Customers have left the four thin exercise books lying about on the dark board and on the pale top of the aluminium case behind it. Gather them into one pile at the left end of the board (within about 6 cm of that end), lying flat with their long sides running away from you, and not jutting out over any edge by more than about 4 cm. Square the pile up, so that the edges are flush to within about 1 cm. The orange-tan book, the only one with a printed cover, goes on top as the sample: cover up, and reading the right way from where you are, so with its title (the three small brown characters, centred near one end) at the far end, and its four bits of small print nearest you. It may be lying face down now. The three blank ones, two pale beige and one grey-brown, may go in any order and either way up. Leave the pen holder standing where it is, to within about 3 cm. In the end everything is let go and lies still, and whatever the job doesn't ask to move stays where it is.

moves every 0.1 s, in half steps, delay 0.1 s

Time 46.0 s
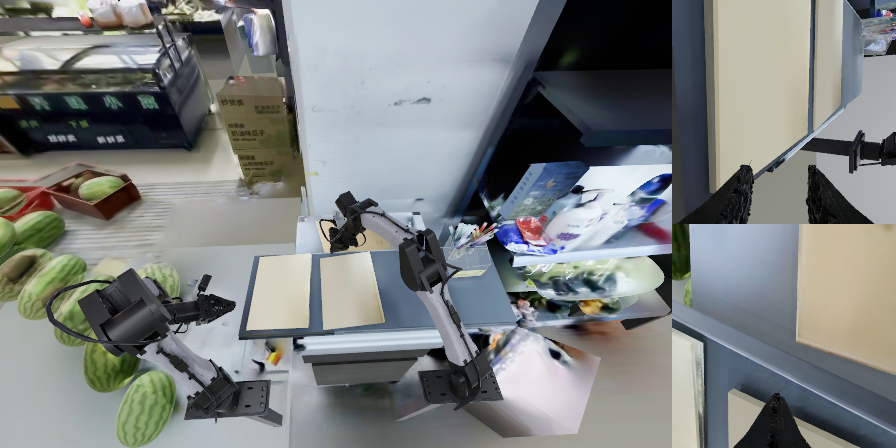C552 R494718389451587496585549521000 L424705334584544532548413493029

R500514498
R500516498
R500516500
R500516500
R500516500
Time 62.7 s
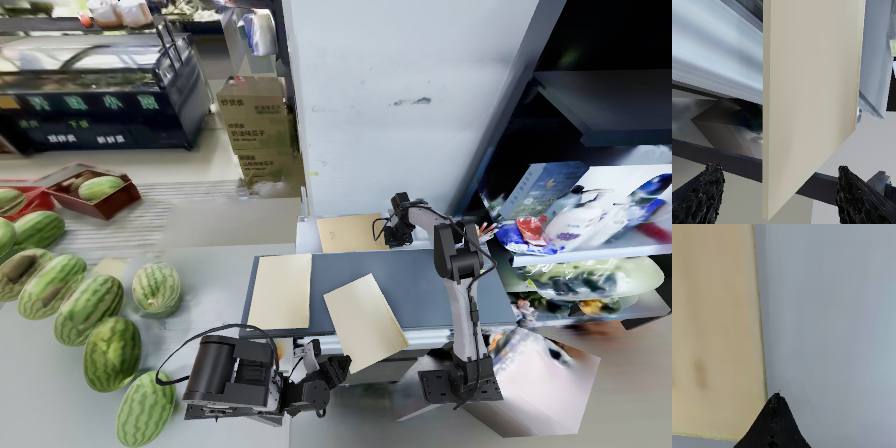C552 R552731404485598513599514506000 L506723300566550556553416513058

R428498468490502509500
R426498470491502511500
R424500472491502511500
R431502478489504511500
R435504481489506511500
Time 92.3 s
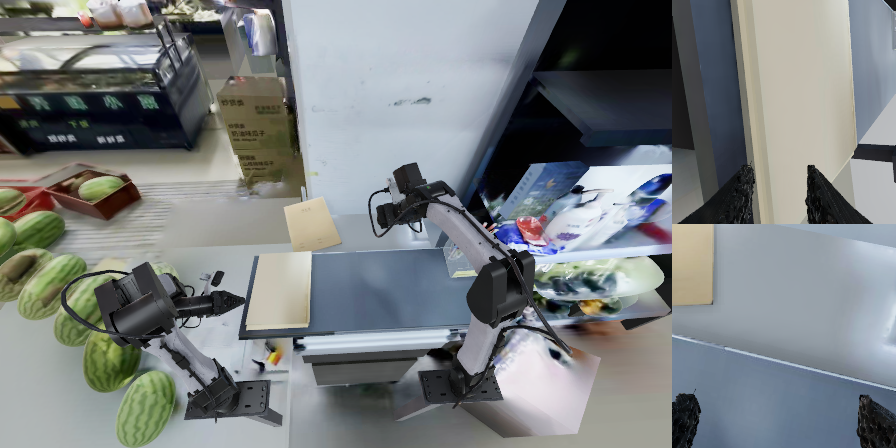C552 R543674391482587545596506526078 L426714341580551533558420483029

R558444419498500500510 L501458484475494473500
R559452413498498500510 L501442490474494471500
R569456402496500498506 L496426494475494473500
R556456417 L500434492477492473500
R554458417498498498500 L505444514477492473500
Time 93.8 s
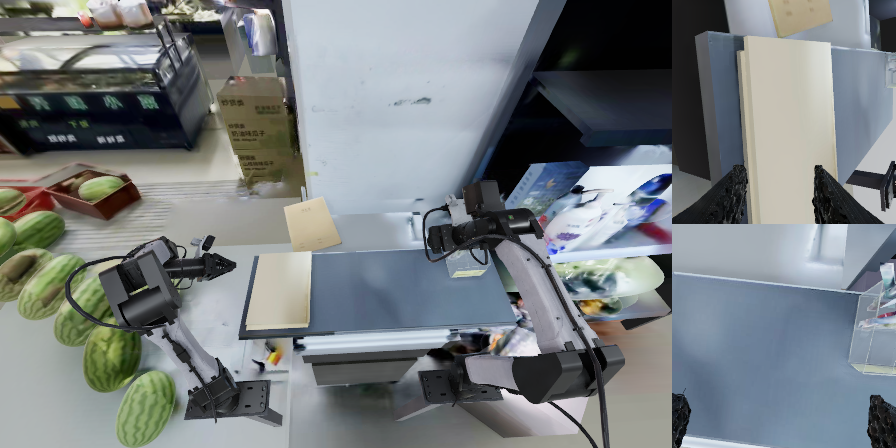C552 R572660361491587548599502515088 L418701365577553535560421487035

R543500406494502494500 L522494571482486471500
R524498429496498496500 L526496569482486471507
R507500452496496498500 L526500573480486469507
R502504462494496500500 L529502589482486471500
R502502464494496500500 L528502571482490471500
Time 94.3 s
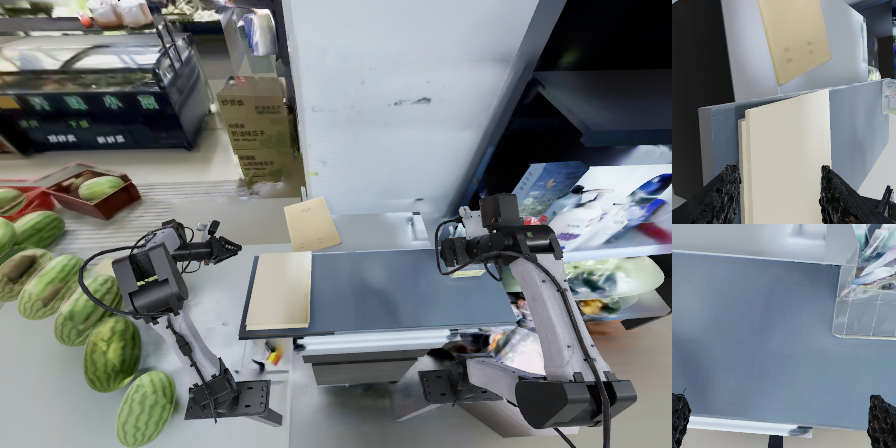C552 R579661351495588547599500512088 L420700382576552538560420490042

R502500464 L532506568482490471500
R502500464 L532508572482488471500
R502500466 L538514582482488471500
R502498466 L537514564482492471500
R500498466 L538518566482492471507
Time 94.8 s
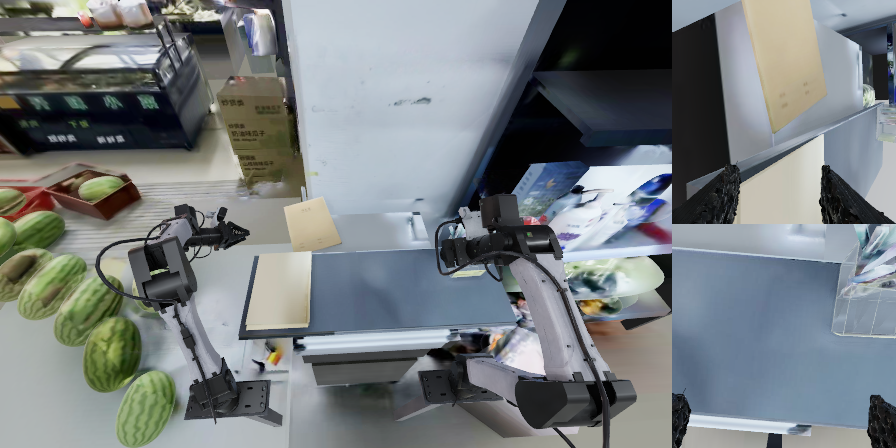C552 R579661351495588547599500512088 L424700397576550541558419493042

R500498466 L538522570482490471507
R500498466 L542526580484490471500
R500498466 L541524562485494473500
R500498466 L543530560483492475500
R500498466 L543534564483490475500
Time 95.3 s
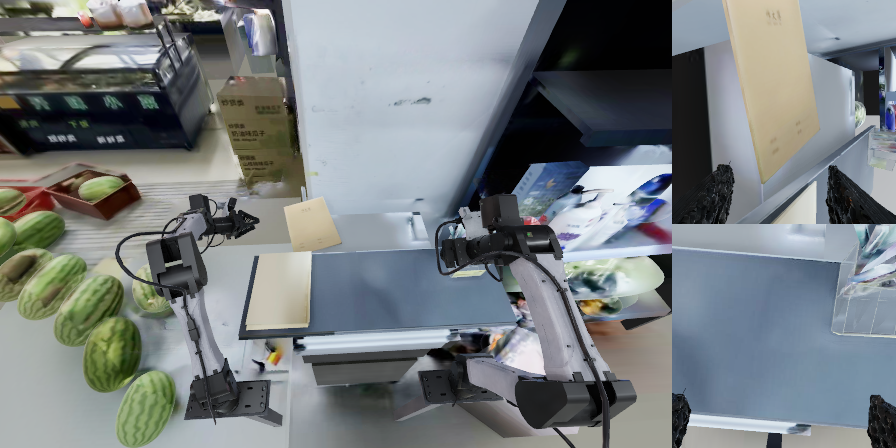C552 R579661351495588547599500512088 L429702411576547545554416496048

R500498466 L546542574483488475500
R500498470 L541544560483490477500
R499498478 L539556558481488479500
R499502488 L537562560481484479500
R500504494 L538570570483482479500
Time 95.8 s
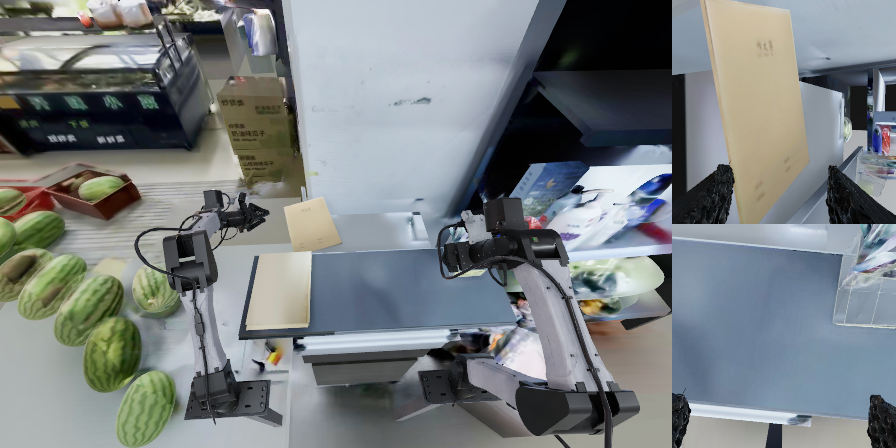C552 R580660348494589546599500513088 L435705423576543549549413500048

R500504496 L535564552483484481500
R500502496 L528572539483488483500
R500502496 L521572527485492485500
L513570519487494487500
L515574511487496489500
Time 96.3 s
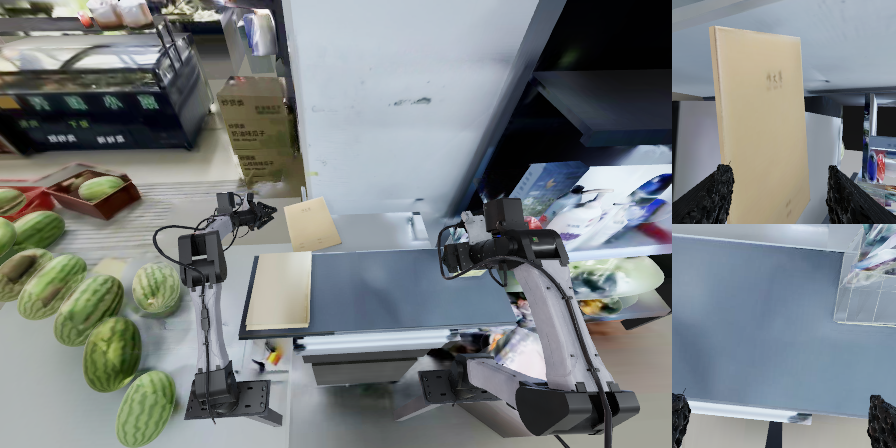C552 R580660347494589545599500513088 L440713432574540554544411506048

L518570505487498489500
L520564505487500489500
L524560503487500491500
L524554503487500491500
L522546501487502491500
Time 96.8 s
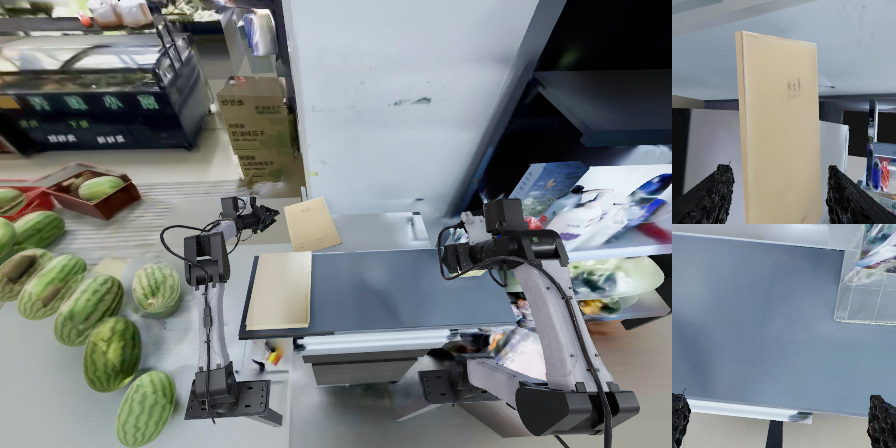C552 R580661347494589545599500513088 L441719433573540555544410507048

L522544503487502491500
L522546503487502491500
L524550503485500489500
L526552501485500489500
L524550499485502489500
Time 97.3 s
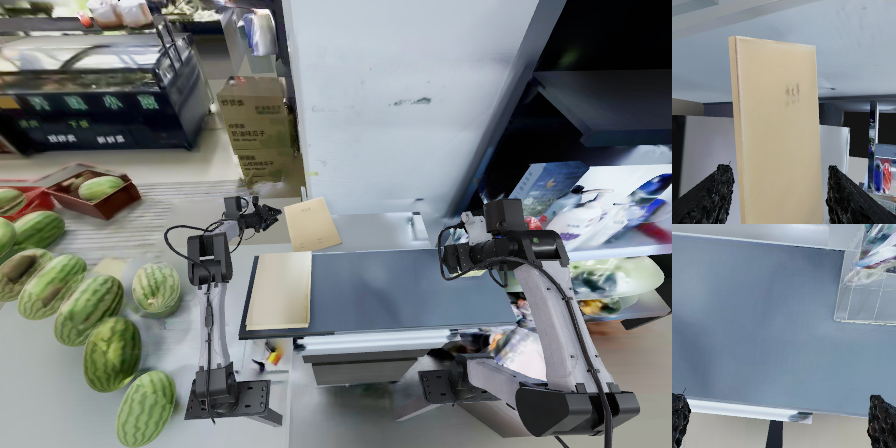C552 R580661347494589545599500513088 L443720435574539555544410506048

L518546497485502491500
L514542497485502491500
L512540493485500491500
L512544491483500491500
L513548489483500491500
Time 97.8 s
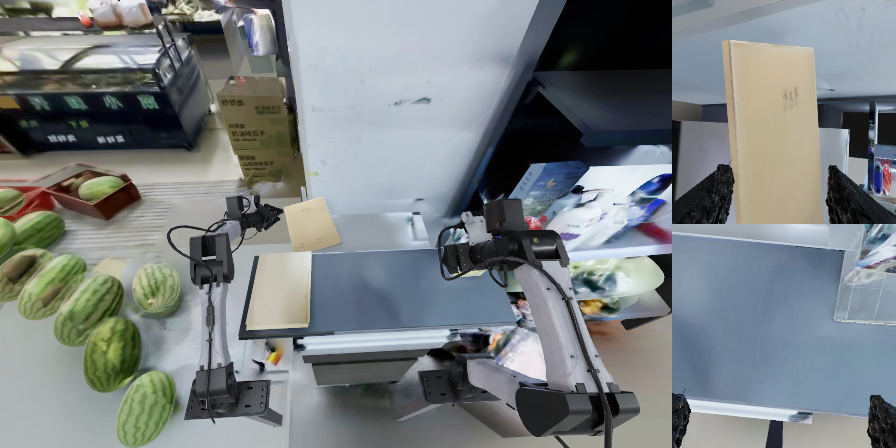C552 R580661347494589545599500513088 L444720436574539555544410505048

L513548487483502491500
L513548487483502489500
L513546487483502489500
L513546487483502489500
L513546487483502489500
L513546487483502491500
L513546487483502491500
L513542489485502491500
L514532491487502491500
